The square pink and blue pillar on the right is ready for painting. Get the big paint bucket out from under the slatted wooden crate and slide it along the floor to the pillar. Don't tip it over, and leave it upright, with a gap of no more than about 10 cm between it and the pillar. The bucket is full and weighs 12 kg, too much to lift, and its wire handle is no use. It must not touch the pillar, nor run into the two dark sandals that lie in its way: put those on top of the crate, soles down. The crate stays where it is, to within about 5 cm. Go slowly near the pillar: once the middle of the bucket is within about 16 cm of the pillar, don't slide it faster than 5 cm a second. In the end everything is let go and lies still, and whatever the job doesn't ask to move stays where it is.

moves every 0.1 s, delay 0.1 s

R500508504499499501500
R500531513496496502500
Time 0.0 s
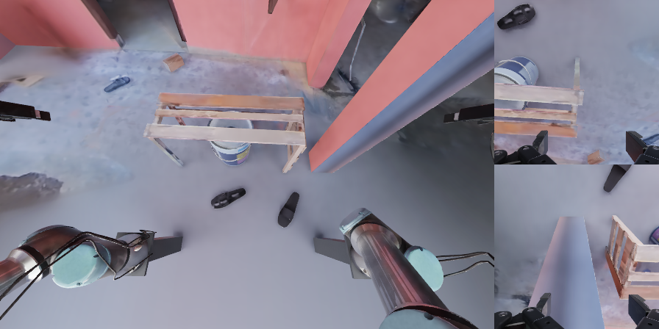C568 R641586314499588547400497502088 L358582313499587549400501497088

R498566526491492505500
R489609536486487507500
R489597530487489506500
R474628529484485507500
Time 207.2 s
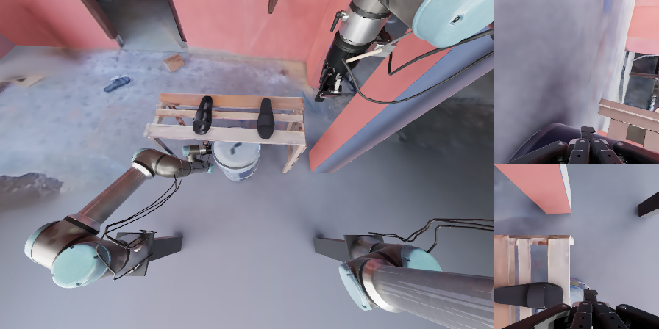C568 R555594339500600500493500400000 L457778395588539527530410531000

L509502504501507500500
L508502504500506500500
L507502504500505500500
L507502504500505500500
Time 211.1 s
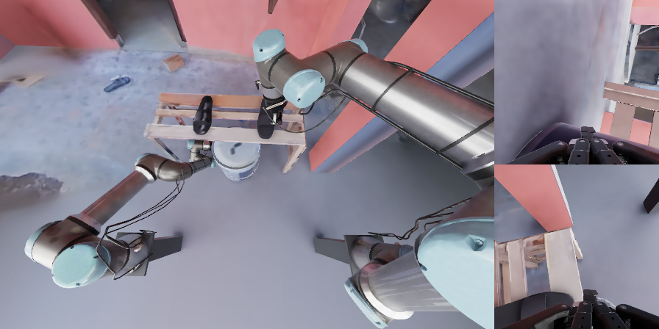C568 R530636346528596504474512404000 L464780397591539512535410524000

R443597484515510484500
R439607475519509484500
R451587478516507488500
R447598469520507487500
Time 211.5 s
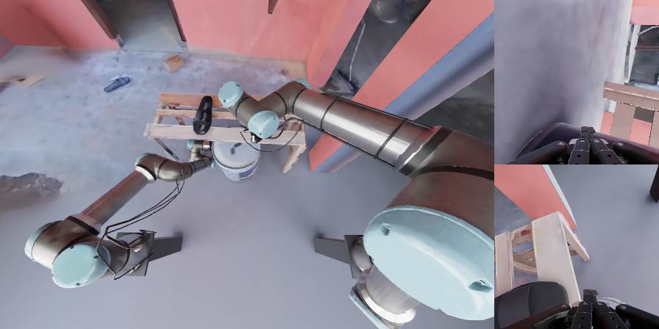C568 R516659343542590512469527409000 L464780397591539512535410524000

R446605461523506488500
R458585466519505491500
R456593458522504491500
R458596451525503493500
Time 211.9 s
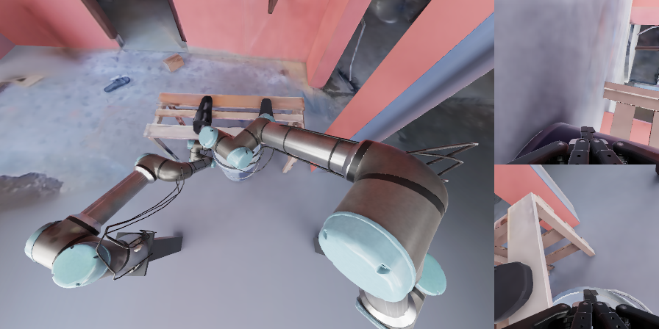C568 R504682335551582524467545417000 L464780397591539512535410524000

R458603443528502494500
R469581454522501496500
R472579451523501497500
R477575451522500498500
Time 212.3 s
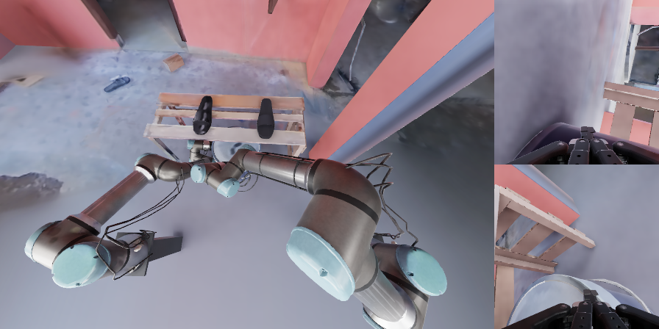C568 R494704323556573539468563429000 L464780397591539512535410524000

R480573449522499499500
R483567451521498500500
R487556458518498501500
R491541468514498501500
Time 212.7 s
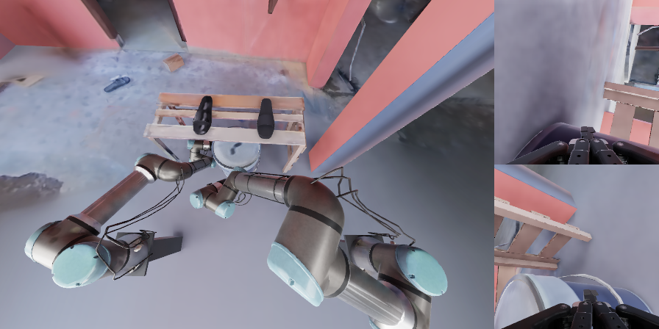C568 R489721312557564552469575441000 L464780397591539512535410525000

R495527479509499501500
R498516488505499501500
R499509494
R500505497
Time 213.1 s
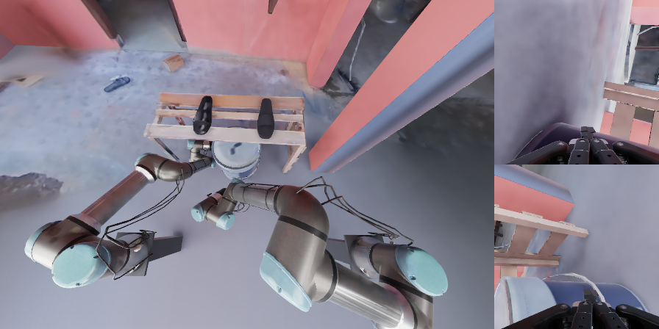C568 R487729306555560558469580448000 L464780397591539512535410524000

R500503498
R501502499
hold
hold
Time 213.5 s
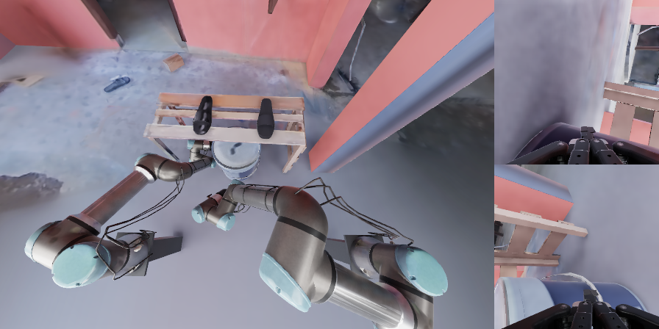C568 R487730305555560559469580448000 L464780397591539512535410524000

R498503502501501501500
R490509506504503506500
R478519514508507514500
R464530524513512523500
